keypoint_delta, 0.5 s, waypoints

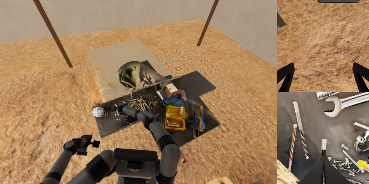R -130 1061 594, -1 100 0, 4 0 100, 0. L -370 962 264, 0 100 1, -6 1 -100, 89. Camera 1102, 0 77 64, 100 -1 0

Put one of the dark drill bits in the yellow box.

R500463502503500506503500497 L500500500
